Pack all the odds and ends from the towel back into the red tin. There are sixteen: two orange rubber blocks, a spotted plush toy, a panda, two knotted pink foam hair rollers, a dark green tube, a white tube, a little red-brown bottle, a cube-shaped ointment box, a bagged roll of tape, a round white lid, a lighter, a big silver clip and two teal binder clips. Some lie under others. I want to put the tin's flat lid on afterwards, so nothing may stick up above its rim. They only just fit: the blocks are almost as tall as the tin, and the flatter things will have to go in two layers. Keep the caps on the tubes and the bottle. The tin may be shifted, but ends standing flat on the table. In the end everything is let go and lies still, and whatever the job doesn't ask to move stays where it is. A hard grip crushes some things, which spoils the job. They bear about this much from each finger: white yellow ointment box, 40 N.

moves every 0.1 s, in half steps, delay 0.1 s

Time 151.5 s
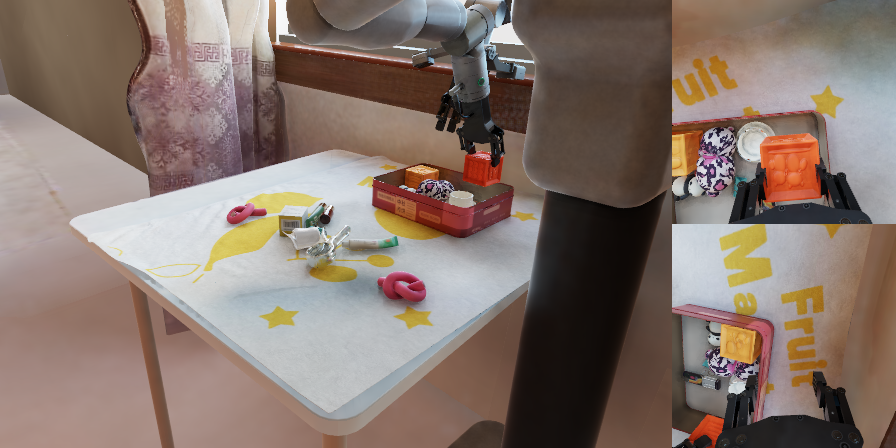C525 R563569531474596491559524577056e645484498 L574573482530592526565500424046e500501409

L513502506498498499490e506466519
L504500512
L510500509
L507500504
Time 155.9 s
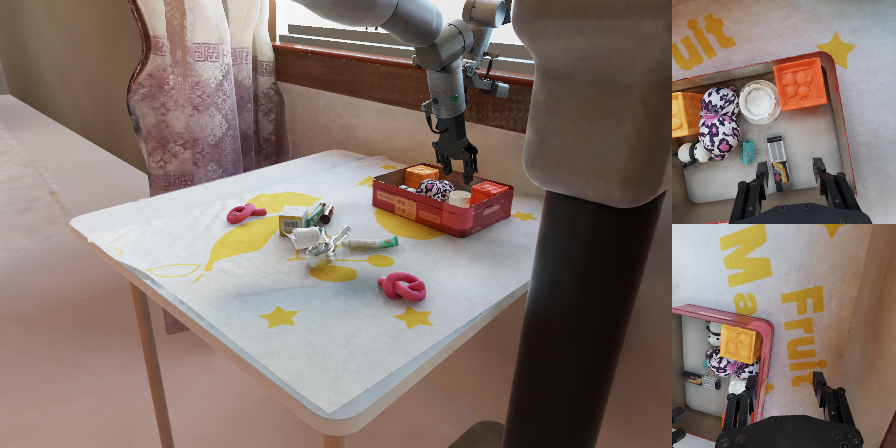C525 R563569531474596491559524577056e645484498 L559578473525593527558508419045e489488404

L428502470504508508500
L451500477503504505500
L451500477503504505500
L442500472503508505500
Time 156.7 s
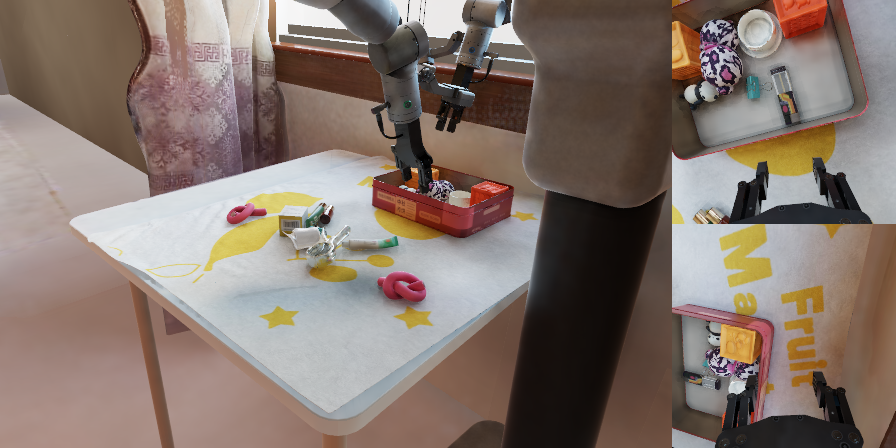C525 R563569531474596491559524577056e645484498 L536579463522593529549515414045e477478391

L428502468504506508500
L453500476501504504500
L451500477501504504500
L439498474503508505500e481488454
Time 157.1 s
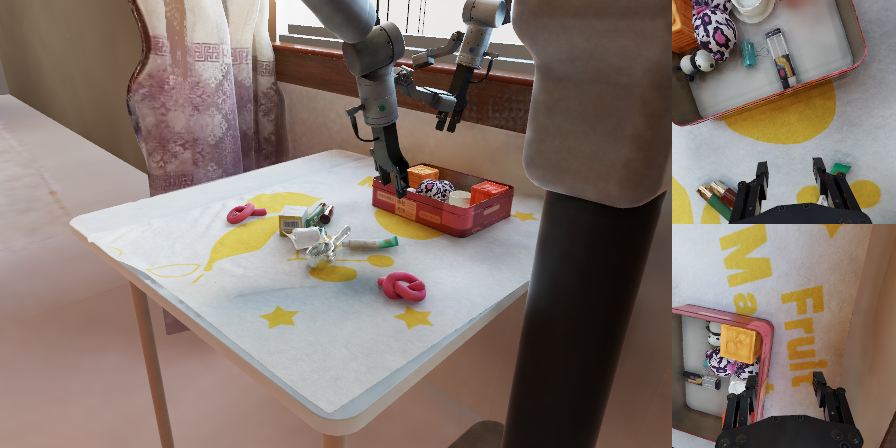C525 R563569531474596491559524577056e645484498 L524579458520593530544519412045e473474382

L428500468502506507500e480488445
L452500478
L452500478503504505500
L442500472503508505500
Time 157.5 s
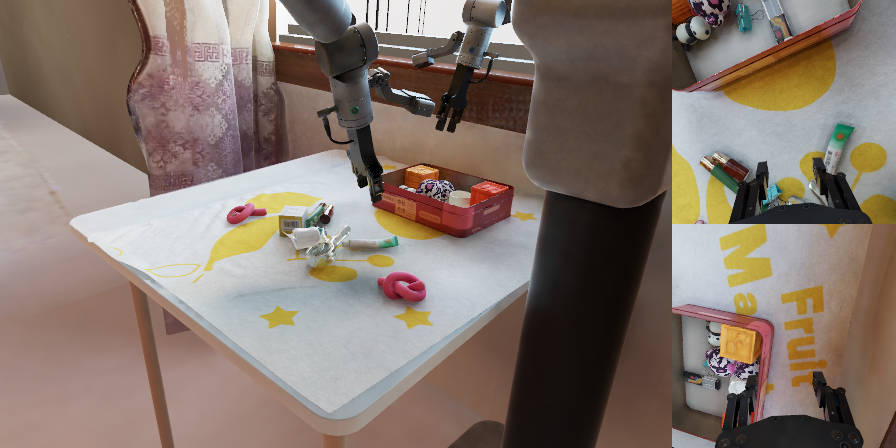C525 R563569531474596491559524577056e645484498 L514579453518593531540522411045e470472375

L431502467502508507500
L451500477501504504500
L451500477501504504500e492508455
L439502476502506507500e491512444
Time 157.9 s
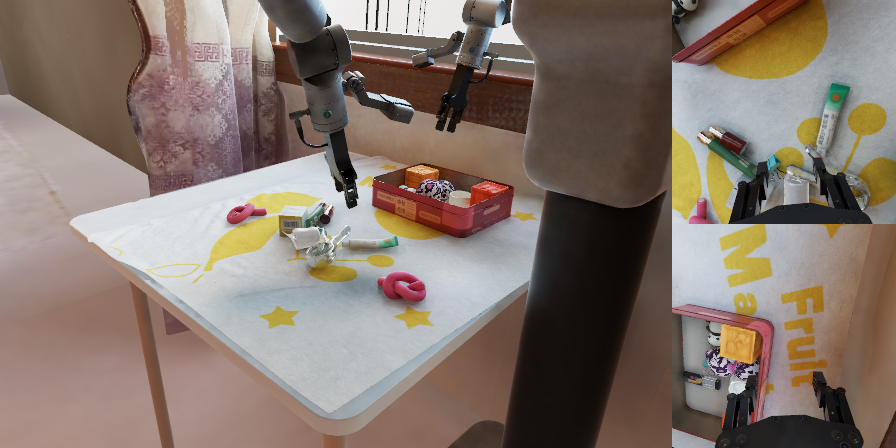C525 R563569531474596491559524577056e645484498 L503579448516594531533524409045e469469367

L434506470503504505500
L452502478
L458506482501502503500
L463510486503504505500e499516472
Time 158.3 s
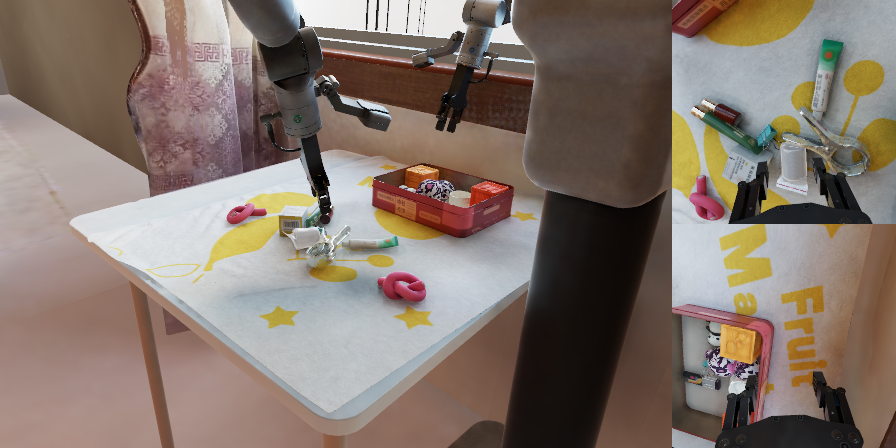C525 R563569531474596491559524577056e645484498 L493580443515594532529527408045e468471358

L463512486e499520472
L477510488500500500500
L477508493499502502500
L482508492
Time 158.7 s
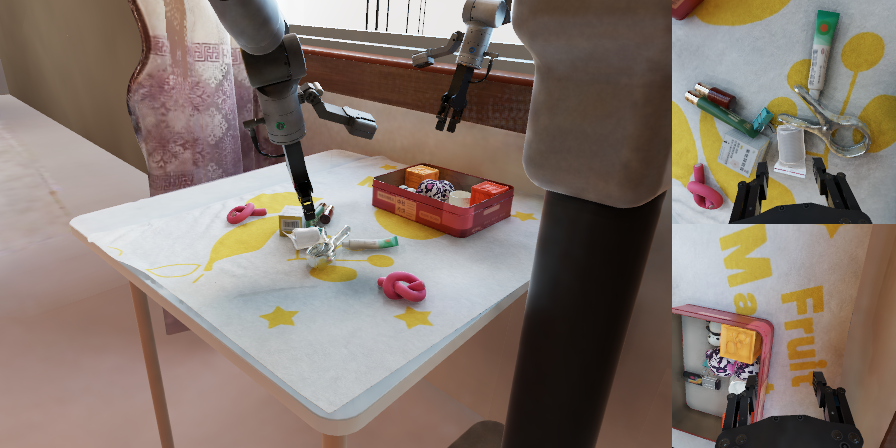C525 R563569531474596491559524577056e645484498 L487582440514594532526528408045e467473353

L484506492501500503500e499514483
L484506492e500516481
L487506494500500500500
L485504495
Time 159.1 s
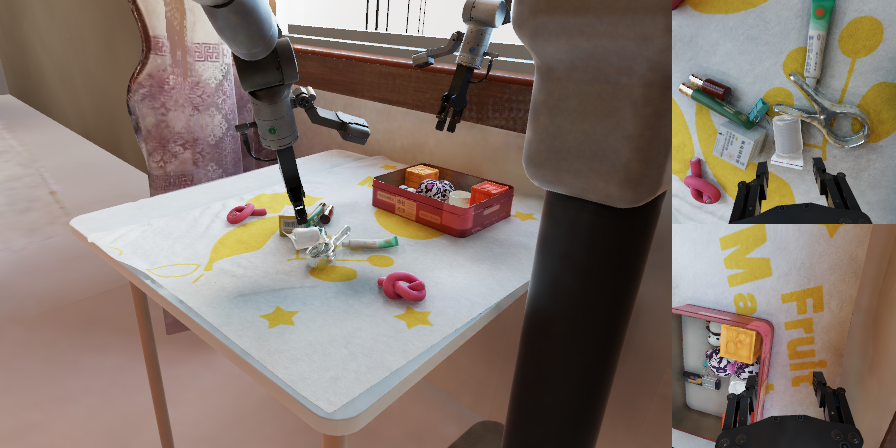C525 R563569531474596491559524577056e645484498 L484583439513594533525529408045e467475351

L487504496
L493502496
L497502497
hold
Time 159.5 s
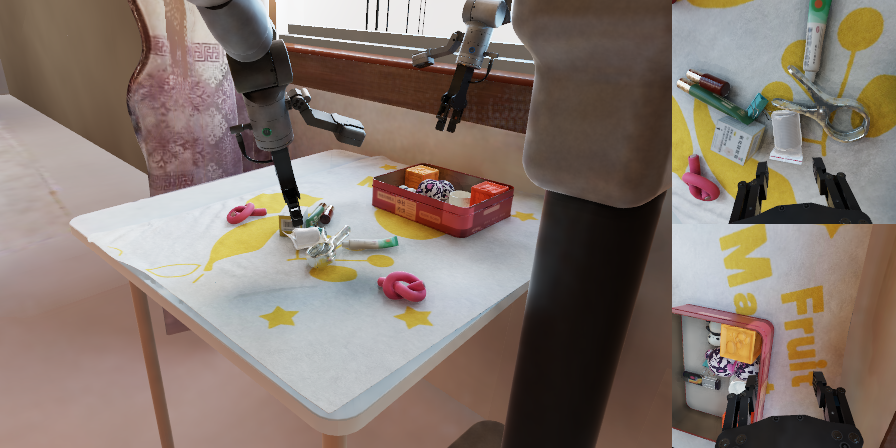C525 R563569531474596491559524577056e645484498 L483583438513594533525529407045e467475351

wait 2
L502524507
L504542514
L506544515
L505530510
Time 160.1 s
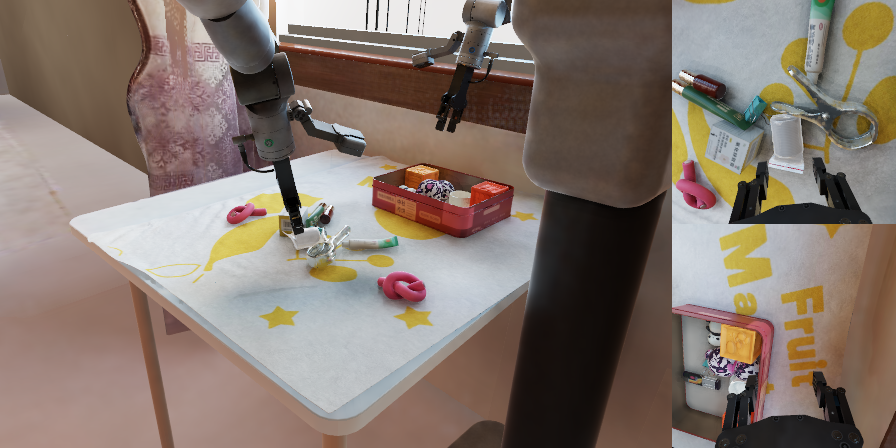C525 R563569531474596491559524577056e645484498 L483588440512594532525529407045e467477354

L503522509
L503520509
L503520509
L504516508e502518507
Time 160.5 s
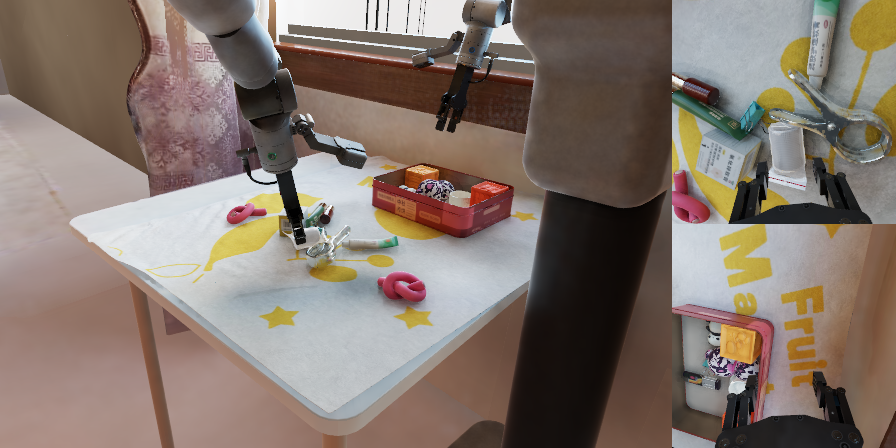C525 R563569531474596491559524577056e645484498 L483593441512594532525529407045e468480358

L504514508e501518503
L502514507
L500514506
L500510506
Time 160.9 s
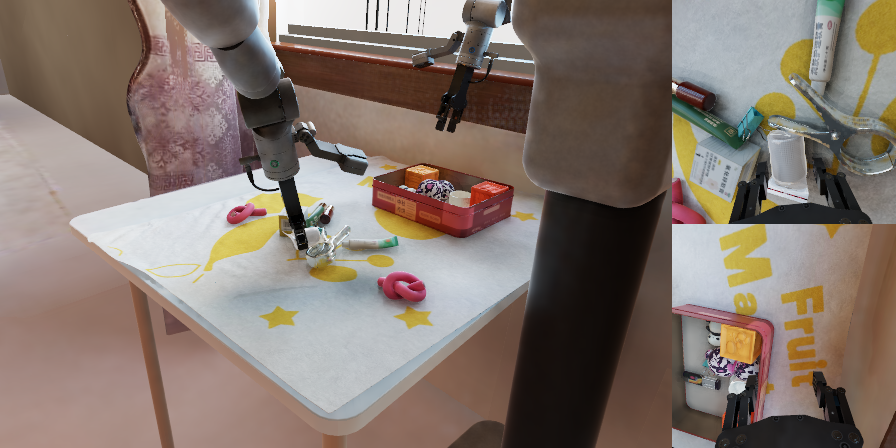C525 R563569531474596491559524577056e645484498 L484596442513594532525528407045e468483359

L501506504500500500492
L501504504500500500492
L501500504502500501484
L501500503502500501484
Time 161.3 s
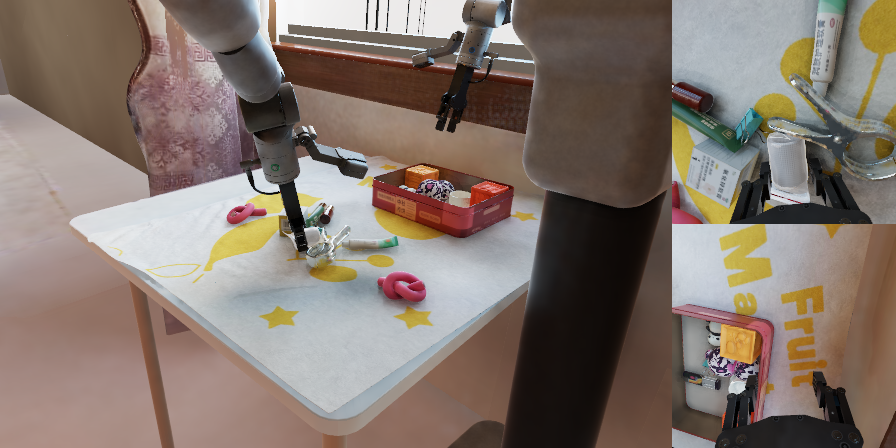C525 R563569531474596491559524577056e645484498 L484598443513594532525528407036e468484360

L501500503500500500484
L499500502500500500484
L499500502500500500492
L500476500500500500492
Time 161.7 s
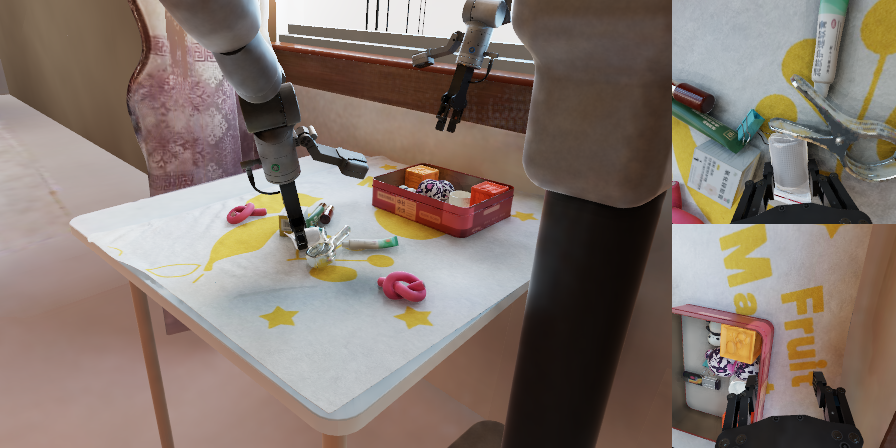C525 R563569531474596491559524577056e645484498 L484598443512594532525529407033e468483360

L500452500500500500492
L508422515503494499490
L518406527503488499490
L534432545503488499490
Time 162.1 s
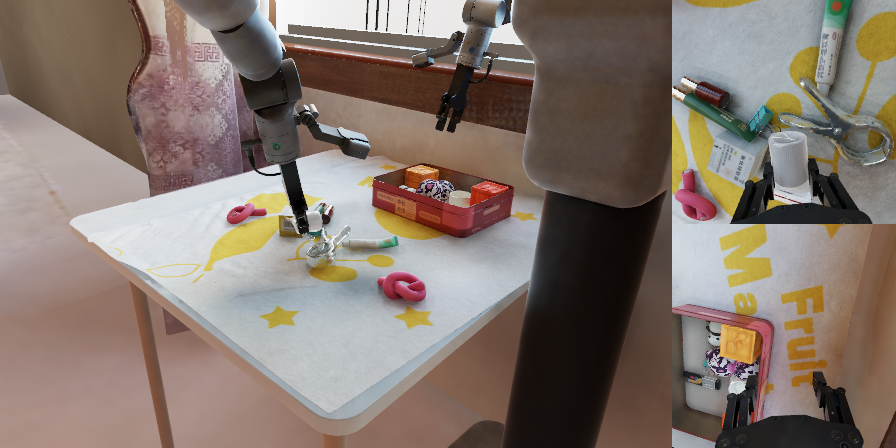C525 R563569531474596491559524577056e645484498 L485587444512594532528528408033e468480358

L545466555503488499490
L552482555503490499490
L553490555503490499490e506524546
L553496555501490498490e509530549
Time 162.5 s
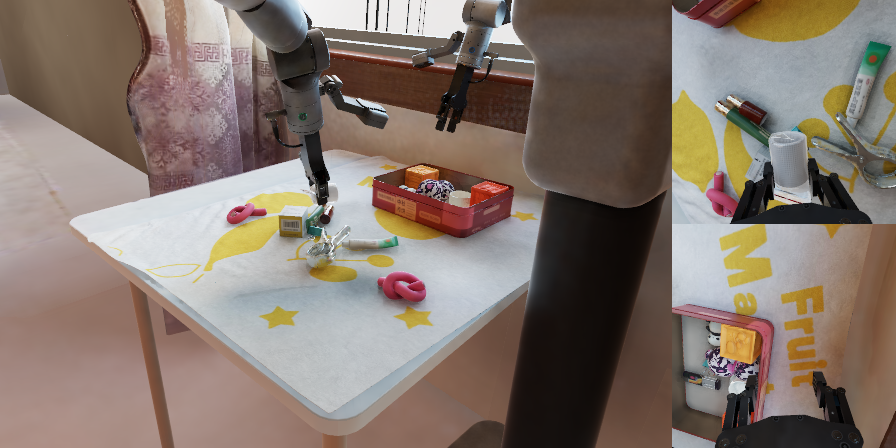C525 R563569531474596491559524577056e645484498 L493580454509593534536529411033e468479364

L555500556501490496490
L553498557503488497490
L551500557501488496490
L552500555501490498490
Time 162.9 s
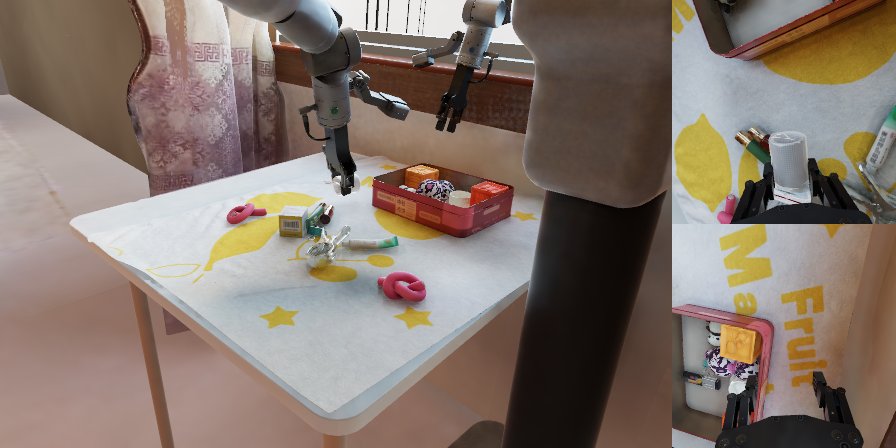C525 R563569531474596491559524577056e645484498 L504580465508593536544529415033e471484374

L551498557503488499490
L553498555501488496490
L553500555501488496490
L551500557503488499490
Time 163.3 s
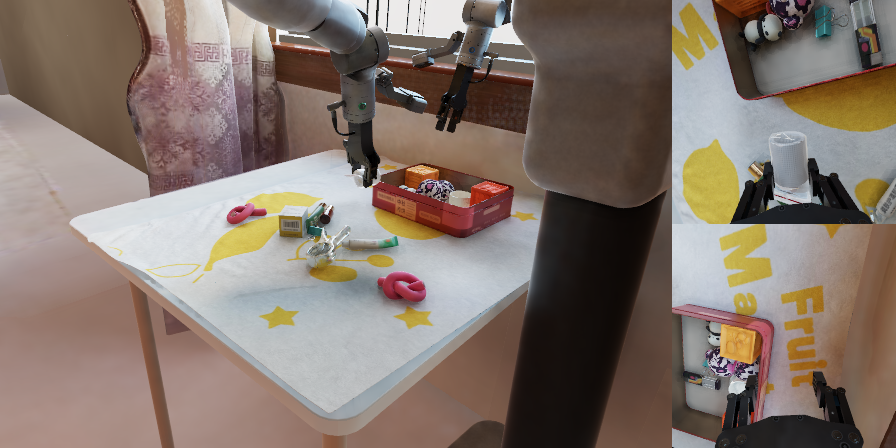C525 R563569531474596491559524577056e645484498 L514580476506593537552529419033e476490386

L553500555501488498490
L549500550501490496490
L531500533501494498490
L523500526501494498490
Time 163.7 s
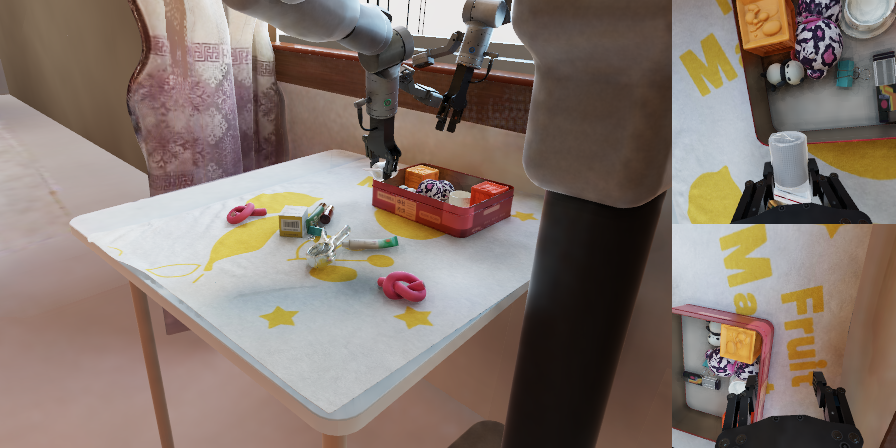C525 R563569531474596491559524577056e645484498 L523580486504592538558529424033e483495395

L525498527501494498490
L525500525501494498490
L520500521
L516500516501496498490
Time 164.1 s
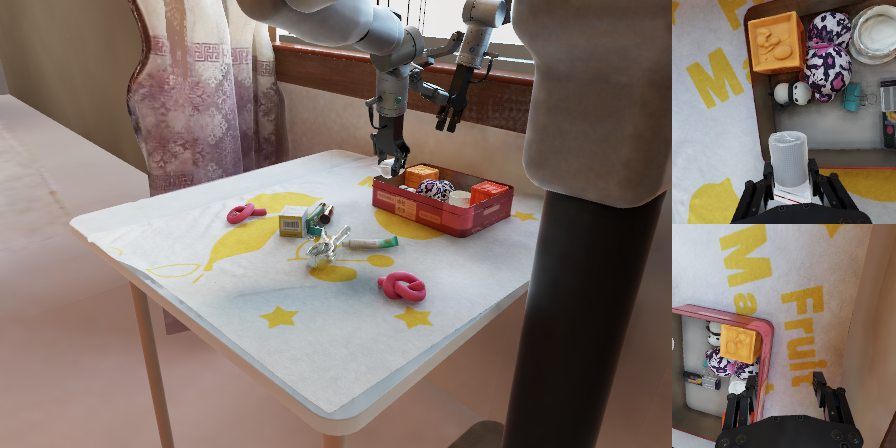C525 R563569531474596491559524577056e645484498 L527580491503592539561529426032e487497400

L513500513
L513500513500496500490
L511498512
L513498511e510488516
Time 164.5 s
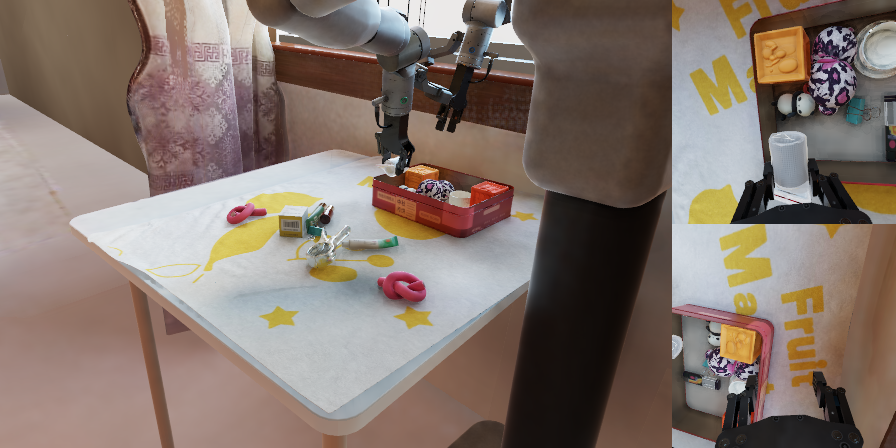C525 R563569531474596491559524577056e645484498 L530580493503592539563529428032e490498402

L511500512501496498490e510488516
L503498511
hold
hold
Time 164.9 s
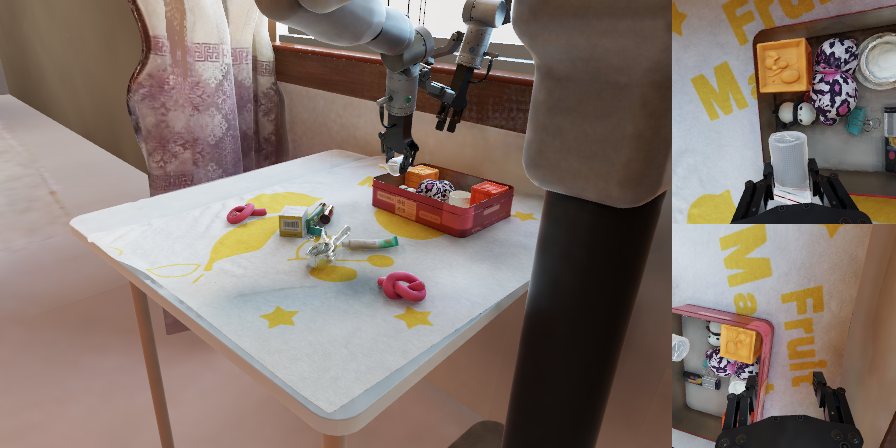C525 R563569531474596491559524577056e645484498 L531580495503592539564529429032e492497404

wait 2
L499516497499500502490
L497532497497498503490
L497542495
L501542498
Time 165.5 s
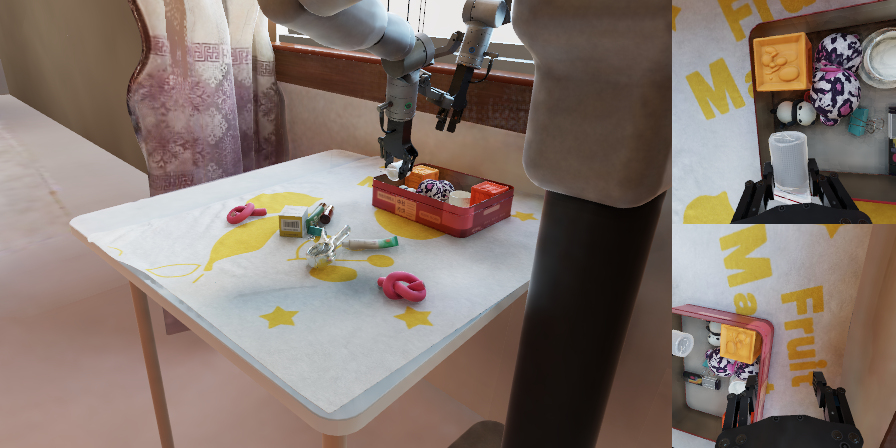C525 R563569531474596491559524577056e645484498 L531584495501592539564529429032e493498405

L497540495
L494534492
L494522494
L496518494
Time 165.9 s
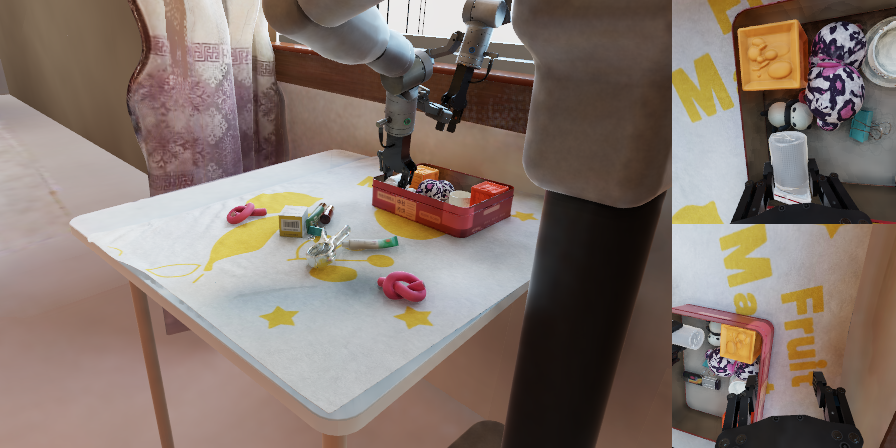C525 R563569531474596491559524577056e645484498 L531590494501592538564529429032e494501405

L499518497
L499518497
L500512500
L500512500
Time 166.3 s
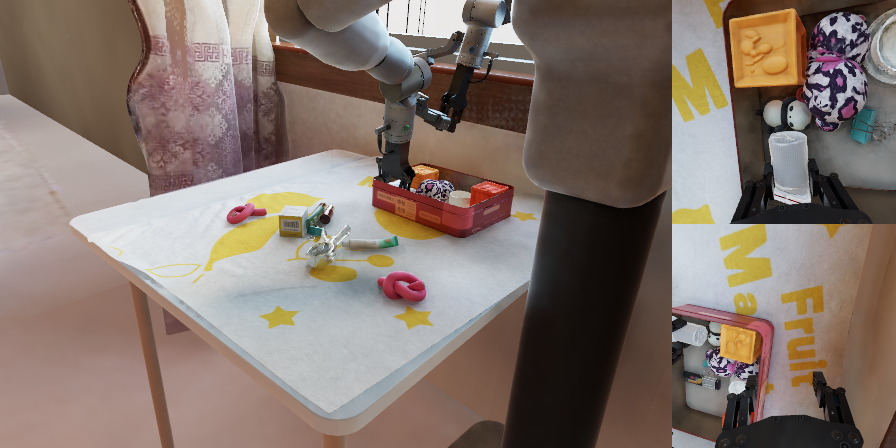C525 R563569531474596491559524577056e645484498 L530593494501592538564529429032e495503404

L501516498
L501516498
L501510498500500500514
L501506498500500500511
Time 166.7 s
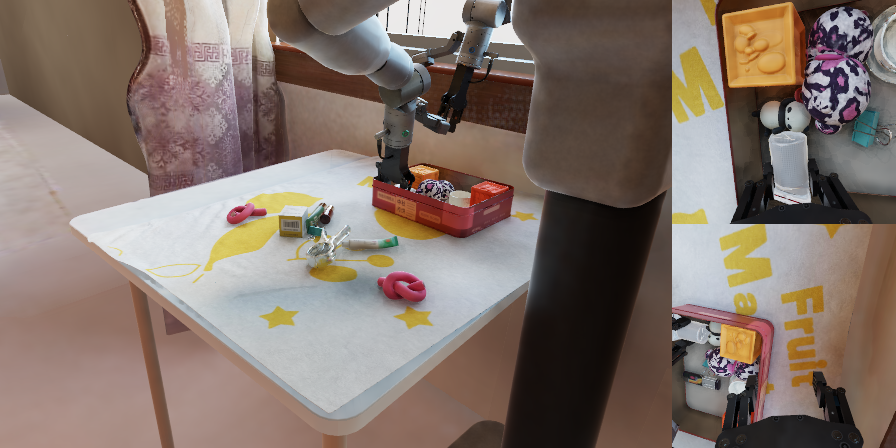C525 R563569531474596491559524577056e645484498 L530596494501592538564529429034e495504404

L501504498500500500508
hold
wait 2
L500480500
L500458500
